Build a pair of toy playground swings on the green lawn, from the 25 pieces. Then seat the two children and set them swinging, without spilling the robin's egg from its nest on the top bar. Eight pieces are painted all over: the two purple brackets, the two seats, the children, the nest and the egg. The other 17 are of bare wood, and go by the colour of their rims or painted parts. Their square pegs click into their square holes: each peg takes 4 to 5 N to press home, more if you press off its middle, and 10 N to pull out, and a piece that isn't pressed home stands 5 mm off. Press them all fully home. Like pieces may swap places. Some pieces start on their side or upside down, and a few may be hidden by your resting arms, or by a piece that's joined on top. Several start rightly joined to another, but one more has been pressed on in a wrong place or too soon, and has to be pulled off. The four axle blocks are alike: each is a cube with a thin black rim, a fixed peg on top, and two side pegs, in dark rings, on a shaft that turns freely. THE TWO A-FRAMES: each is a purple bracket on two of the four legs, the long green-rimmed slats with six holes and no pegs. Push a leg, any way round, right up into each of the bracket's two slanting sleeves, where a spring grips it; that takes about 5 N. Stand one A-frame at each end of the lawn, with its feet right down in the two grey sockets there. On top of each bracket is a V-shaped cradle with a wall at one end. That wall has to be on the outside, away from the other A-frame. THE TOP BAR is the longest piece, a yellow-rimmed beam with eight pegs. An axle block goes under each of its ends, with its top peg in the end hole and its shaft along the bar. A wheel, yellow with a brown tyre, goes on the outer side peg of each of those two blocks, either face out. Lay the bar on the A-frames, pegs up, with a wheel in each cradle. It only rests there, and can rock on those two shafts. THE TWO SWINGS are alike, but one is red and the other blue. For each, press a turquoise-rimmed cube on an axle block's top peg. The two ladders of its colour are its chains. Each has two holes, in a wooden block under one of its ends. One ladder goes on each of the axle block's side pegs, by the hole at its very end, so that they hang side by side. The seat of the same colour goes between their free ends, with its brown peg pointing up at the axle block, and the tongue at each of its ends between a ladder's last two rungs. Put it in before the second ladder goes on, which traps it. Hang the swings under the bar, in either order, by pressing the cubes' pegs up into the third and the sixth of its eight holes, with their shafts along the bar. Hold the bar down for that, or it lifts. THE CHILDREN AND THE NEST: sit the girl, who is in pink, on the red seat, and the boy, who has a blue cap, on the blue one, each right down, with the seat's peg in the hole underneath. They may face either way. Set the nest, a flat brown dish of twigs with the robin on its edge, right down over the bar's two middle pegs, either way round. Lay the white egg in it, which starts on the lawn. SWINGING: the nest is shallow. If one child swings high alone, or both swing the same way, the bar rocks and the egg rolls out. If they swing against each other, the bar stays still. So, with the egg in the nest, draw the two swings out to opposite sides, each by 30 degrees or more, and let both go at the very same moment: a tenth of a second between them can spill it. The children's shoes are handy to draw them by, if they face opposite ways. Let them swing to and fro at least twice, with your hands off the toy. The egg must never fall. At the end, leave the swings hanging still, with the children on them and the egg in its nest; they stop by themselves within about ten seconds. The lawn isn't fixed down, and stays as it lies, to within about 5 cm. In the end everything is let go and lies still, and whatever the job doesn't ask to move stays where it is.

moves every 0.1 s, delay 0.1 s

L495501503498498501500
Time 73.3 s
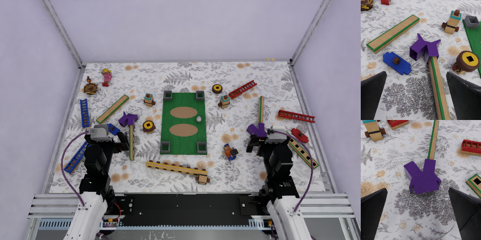C560 R580714354505523597600497496091 L428712357501516599600491501091

L489502507495496502500
L479504515493494503500
L469497523495493504500
L463484532500494505493
L464474538504497505493
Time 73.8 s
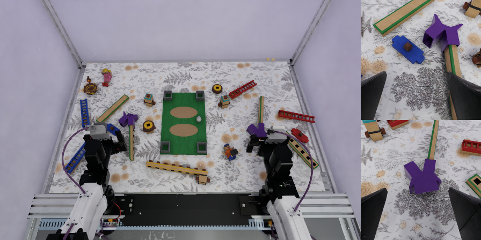C560 R580714354505523597600497496091 L419723359490537593599493513089

L476468535508500505495
L476468536509501505493
L474473536507501505493
L470474536506500505495
L466477538505499505492
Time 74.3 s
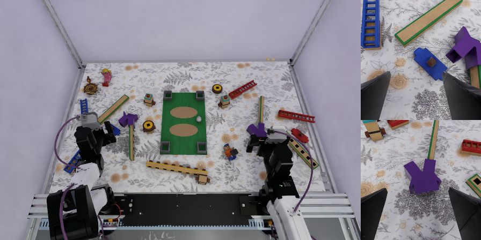C560 R580714354505523597600497496091 L408723368485541590598495519078

L466481536503500505492
L462479539503499506494
L471479532504500505500
L473481530504500505493
L475484526503500504493
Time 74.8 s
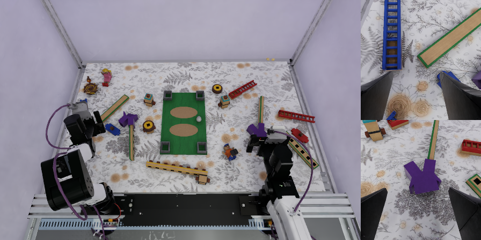C560 R580714354505523597600497496091 L397724377481546587597498523068

L471486528501499503495
L473486526501499503500
L477487522
L485490515501501502500
L487491512500500502500
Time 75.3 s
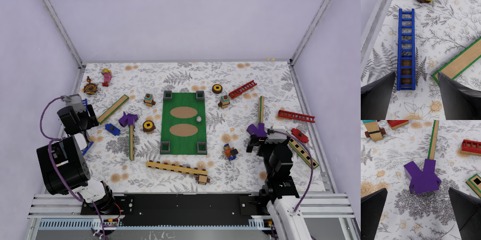C560 R580714354505523597600497496091 L388724384477548585597499526064

L488491511499500502500
L487489513499499502500
L486490512
L485491511499498501500
L485492509499497501500
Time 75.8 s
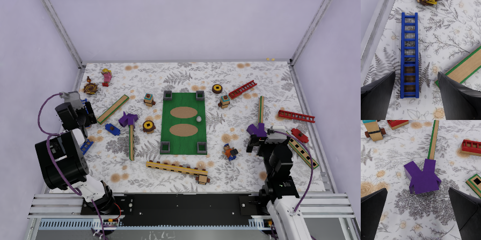C560 R580714354505523597600497496091 L386724386478550583597499526064

L485491509499497502500
L488491507500498502500
L490490506
L491490505
L490489505502499503500
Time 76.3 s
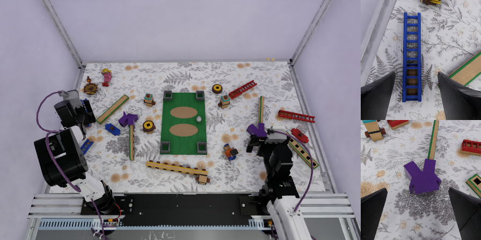C560 R580714354505523597600497496091 L385725387478553582596499527064

L490488506502499503500
L490488506502499503500
L490488506502499503500
L490488506502499503500
L490488507503499503500
L491489506503499503500
L494492504
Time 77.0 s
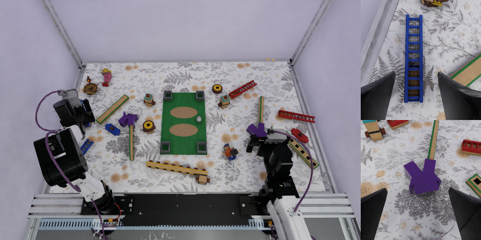C560 R580714354505523597600497496091 L384724388477552582596500527064

L494492504
L494493504
L495492504
L494492504
L494492504
L495492504
L495492504
L495492504
L495492504
L495492504
L495492504
L495493504
L496494504
L498496503
L499497502
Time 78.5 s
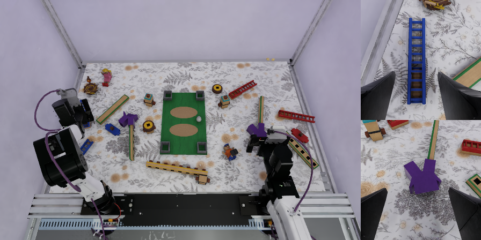C560 R580714354505523597600497496091 L383723388476552582596501528064

L499497502
L499497502
L499497502
L499497502
L499497502
L499498502
L500498502
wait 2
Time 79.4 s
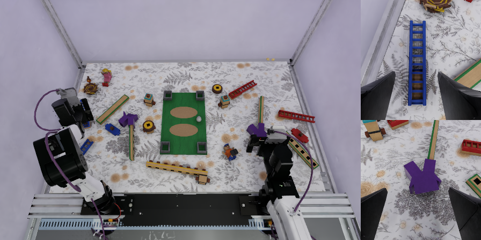C560 R580714354505523597600497496091 L383722389475550583596501528064

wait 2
L501506505
L501512511499500501500
L500518515
L500519515
L501515514
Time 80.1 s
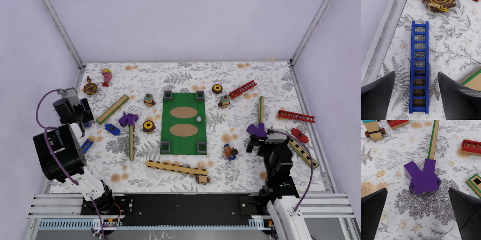C560 R580714354505523597600497496091 L381728391474552581596502529064

L502508512
L502505512
L503504510
L503506509
L503508508
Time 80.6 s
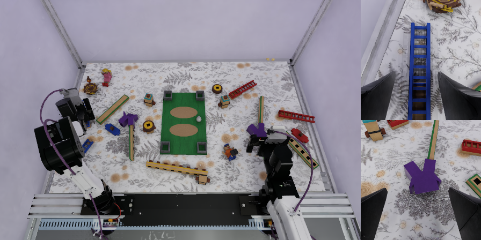C560 R580714354505523597600497496091 L380731395474551582596503529064

L504506507
L504506507
L505505507
L505504506
L506503504
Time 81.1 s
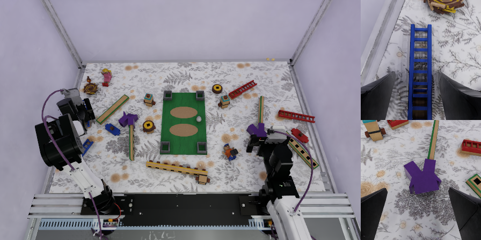C560 R580714354505523597600497496091 L379733396473551582596503529064

L506501502
L506501502
L506501502
L506501502
L506501501
L506501502
L506501502
L506501501
L506501501
L506502501
L506502501
L506502501
L506502501
L506502501
L506502501
L504502500
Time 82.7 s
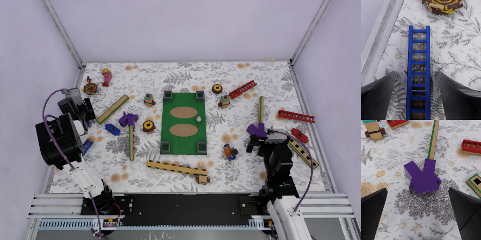C560 R580714354505523597600497496091 L380733397474550582596503528064

L502502499
L501502499
L501502499
L501502499
L501502499
L501502499
L501502499
L501502499500500499460
L501502499500500499460
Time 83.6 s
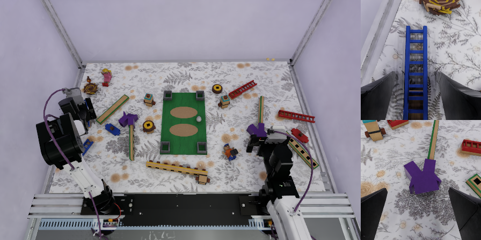C560 R580714354505523597600497496091 L381733397474550582596503528052

L501502499500500499460
L501502499500500499470
L500501499500500499470
L500501498500500499470
L500502498
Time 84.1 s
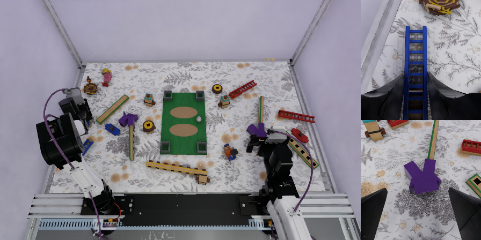C560 R580714354504523597600497496091 L381733397474550583596503528031

L500502498
L500502498
L500502498
L500501498
L501501499
L501502499
L501502499
L501501499
L501501499
L501502498
L501501498
L501502498
L501502499
L501502498
L501501499
L501501499
L501502498
L501502498
L501501498
L501502499
L501502498
L501502498
L501502499
L501501499
R499499500499498503500 L501494498
R498498499498497506500 L501487498
R488492498497492511500 L501474498500501498490
R479485496495489516500 L501461497500501496490
R465474495495485520500 L509451497502505490490
R457468493495484523500 L518447495504508484490
R451468490493483524495 L534454489503511478490
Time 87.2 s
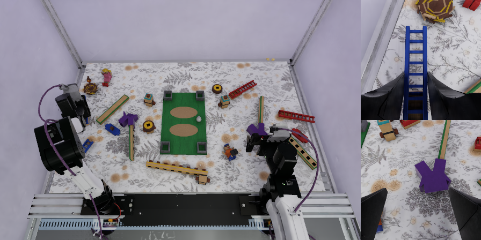C560 R574709353492526596599512505091 L382722398478549584597498526031

R448469487492483524495 L548462484502514474490
R450470487491485522493 L555469482501514474490
R456472488492488520500 L555471483501513476490
R462474489492491518500 L552473483501512478490
R465474490493493518495 L553476482500511479490
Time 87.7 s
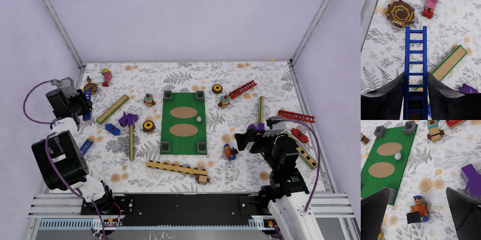C560 R556699349466528590590537523083 L395709394500547588595473514031

R467472491494493517495 L554479481499511479490
R468469493495494517500 L555481479499511479490
R469468494495495516500 L555483477499511480490
R468466494495495516500 L555486476498510480490
R468465494496495516500 L554486476498510480490
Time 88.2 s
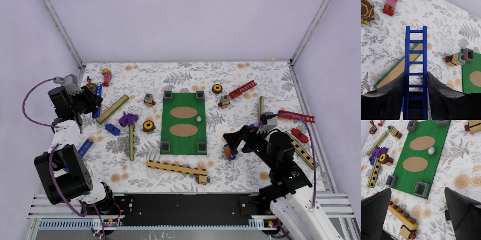C560 R542691345449528582578554531079 L412699390518541589589455503031

R469463496497495517492 L553485477498510481490
R469462497497495517492 L552486476498509481490
R469459498498495518494 L551486476498509481490
R468457497499495518495 L551486477498509482490
R469456497500495519500 L549484478499509482490
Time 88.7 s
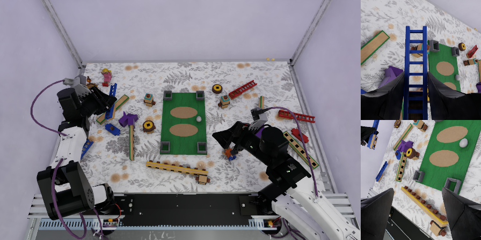C560 R529683342437525573565568532070 L430691385534534587578438494031

R469456497500495519500 L548483480499509483490
R471456498500495519500 L547482480500508483490
R472456498499494519500 L546480481501508483490
R473456497499494520500 L545480481501508483490
R481462497501495516500 L530486486501505488490
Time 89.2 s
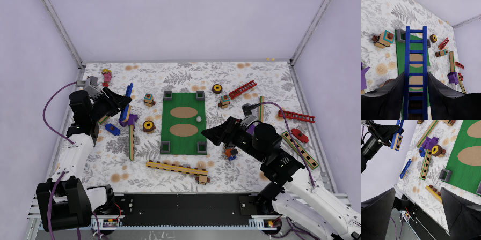C560 R519676341428518567551580532067 L448684379549525583564425485031

R482463495501494516500 L529486487501504488490
R482463495501493517500 L531485487501504488490
R479463494500491519500 L538483485501505486490
R482466494501491518500 L541480484502506485490
R488470495501492516500 L539479485503505484490
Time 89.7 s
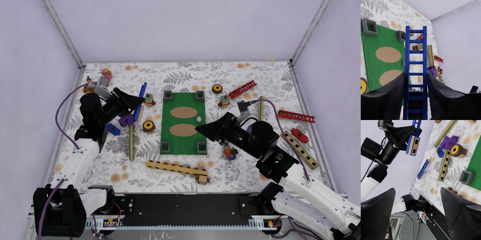C560 R512670341422510562536588531067 L463678374560516578550416478031

R492474495502493514500 L537479486503504484490
R496480495502495511500 L537477487503503484490
R498486496502496507500 L536475488503503483490
R499492498501498504500 L535475488503503483490
R500495500501499503500 L534477489503503482490
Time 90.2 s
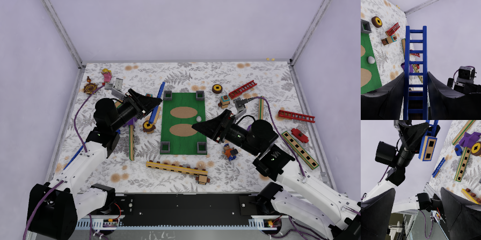C560 R509665339418502557525591533067 L479670368569501572531409472031

R500496500 L535480491502503482490
R500496500 L533481492502503483490
R501497500 L530480492502503482490
R501498500 L525479493503503482490
R501498500 L520479494503502483490
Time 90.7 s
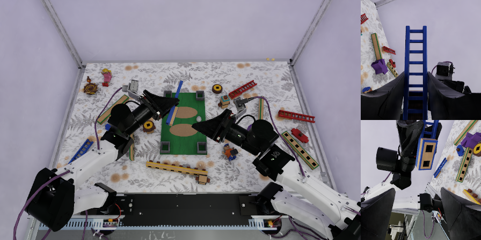C560 R509665339418501557524591534067 L495664364574487566510406469031

R501498500 L515482495503502486490
R501498500 L511483495503502487490
R501498500 L508485495503502488490
R501498500 L507487496503502489490
R500498500 L506488496503501490490
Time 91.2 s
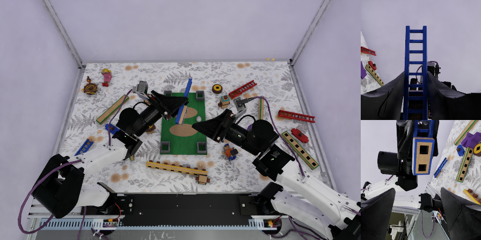C560 R509665339418501557524591534067 L501660362574475562495406467031

R500498500 L505489496503501491490
L505490496502501492490
L503491497502501493490
L502492497502502492490
L502492497503503490490
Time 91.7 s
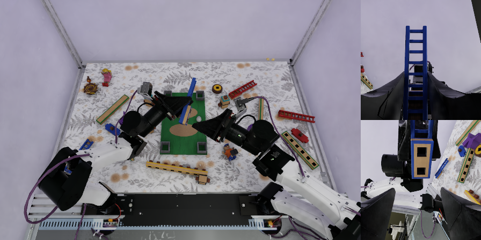C560 R509664339418500557523591534067 L504658361574467559486407466031

L501493498502502492490
L500494497502501494490
L498493496502500496490
L497494497502500498490
L498497498
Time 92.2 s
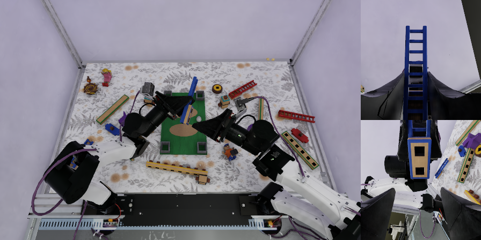C560 R509664339418500557523591534067 L505657361572461557479409464031

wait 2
R496499503
R492499507
R488498511
R487493511
R487490510503500502500
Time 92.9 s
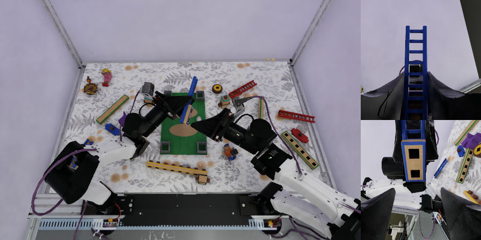C560 R507668342418503557525591532067 L505657361572461557479409464031

R490482507504500503500
R492475505506501505500
R491475505506501504500
R490479505505501504500 L500503501
R490481504504500503500 L501505501
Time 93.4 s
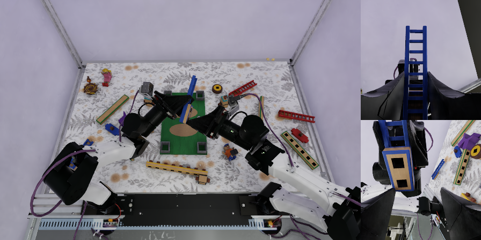C560 R505668345418503557525591532067 L504655361571460558479409463031

R490482504504500503500 L502506500
R491482504503501502500 L503506499
R493482503503501503500 L503506499
R494482503503501503500 L503506498
R496482502504501503500 L504506498
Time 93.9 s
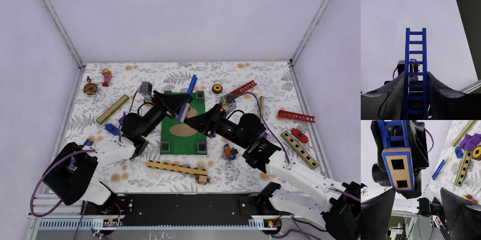C560 R503668345417503556525591532066 L503655362570460558479409463031

R496482502504501503500 L504506498
R496482502504501503500 L504506498
R496482502504501503500 L504506498
R496482502504501503500 L504506498
R496482502504501503500 L503506498
R496482502504501503500 L503506498
R496482502504501503500 L503505498
R498483501504501503500 L504506498
R499484501504502503500 L504507498
R499484501504502503500 L504507498
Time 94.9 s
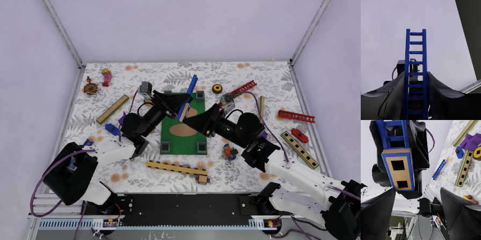C560 R502668345417503556525591532066 L503655361570459558478410464031

R499484502504502503500 L504507498
R500484501504501503500 L504507498
R500484501504501503500 L504507498
R500484501504501503500 L504507499
R500484501504501503500 L504506499
R500484501504501503500 L504506499
R500484501503501503500 L504505499
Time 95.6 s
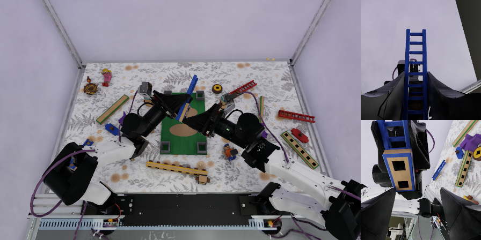C560 R502667346418502557525591532066 L503655361571460558478409464031

R500487501503501502500 L503505499
L499502504
R500508498 L497500506
R500509498498499497500 L497499506500497499490
R500509498498499497500 L496499507500497499490
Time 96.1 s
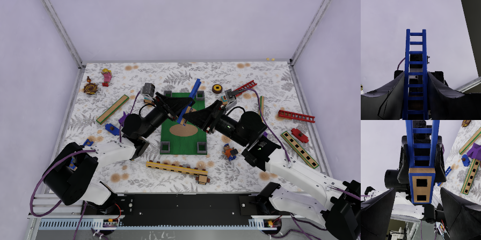C560 R502662347418496558521591536066 L505657359574462556479409465031

R500509498498499497500 L496499507500497499490
R500509498498499497500 L496498507500497499490
R500509498498499497500 L496498507500497499490
R500510498498499497500 L496498507500497499490
R500509498498499497500 L496498507500497499490
R500509498498499498500 L496498507500497499490
R500509498498499497500 L497498506500497499490
R500509498498499497500 L498498505500497499490
R500509498498499498500 L498498504
R500509498498499498500 L498497504
R500510498498499497500 L498497504
R505510496498499497500 L498497504
R510510494498500497500 L498497503
R515510491498500497500 L498497504
R516512488498500497500 L498497503
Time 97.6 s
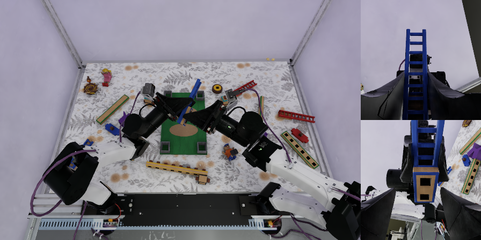C560 R503659345419495558520591537066 L505657360574462556479409465031

R515518490496500496500 L498497503
R512523492495499495500 L498497503
R509528495494499494500 L498497503
R508530496494499494500 L498498503
R508529494494498494500 L498497503
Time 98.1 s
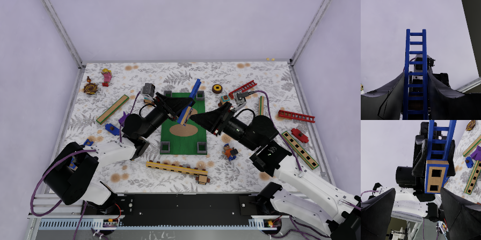C560 R507657342419492558520590539066 L505657360573462556479409465031

R509527493494498495500 L498498503
R508525494495499495500 L498498502
R505526496494499495500 L498498502
R502526498494499495500 L499498502
R501527500494499495500 L499498502
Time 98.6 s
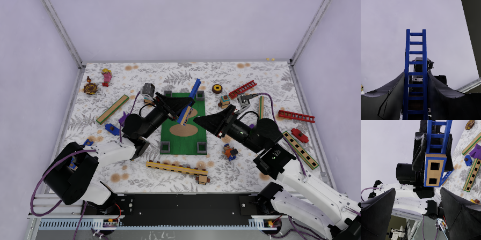C560 R510657341419492558519590539066 L505657360573462556479409465031

R501526500494499495500 L498498502
R501526500494499495500 L498498502
R501525500494499495500 L499498502
R501525500494499495500 L499498502
R501525500494499495500 L499498502
R501525500494499495500 L499498502
R501524500495499495500 L499498502
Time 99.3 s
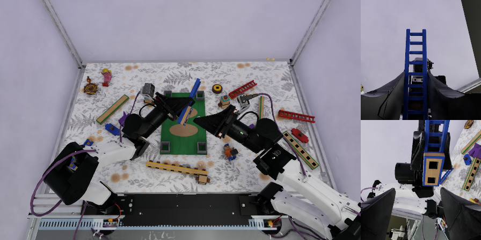C560 R510659341419494558520590538066 L505657360573462557479409465031

R501522500495499496500 L499498502
R500517499496499497500 L499498501
R501516500497499497500 L499497501
R501515500497499497500 L499497500
R501515500497499497500 L499497500
